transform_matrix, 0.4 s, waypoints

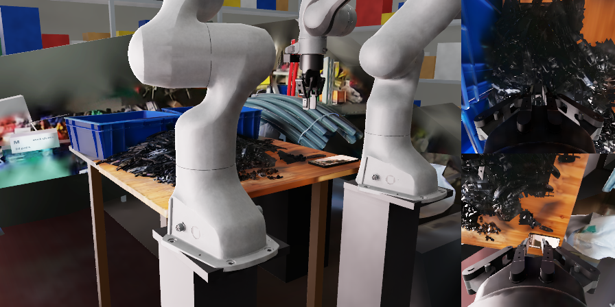R 322 -319 192, -1 1 -100, 16 -99 -1, 30. L 551 -120 89, 22 0 -98, -98 -1 -22, 19. Camera -635 662 337, 80 -56 -23, -57 -82 0
right matrix: 0.987 0.160 -0.006 0.322 0.160 -0.987 0.007 -0.319 -0.005 -0.007 -1.000 0.192; gripper: 0.030
left matrix: 0.014 -0.975 0.220 0.551 -1.000 -0.013 0.003 -0.120 0.000 -0.220 -0.975 0.089; gripper: 0.019

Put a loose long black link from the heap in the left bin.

right matrix: 0.988 0.155 -0.009 0.322 0.155 -0.988 0.008 -0.319 -0.007 -0.009 -1.000 0.192
left matrix: 0.015 -0.976 0.219 0.550 -1.000 -0.015 -0.002 -0.120 0.005 -0.219 -0.976 0.094; gripper: 0.000
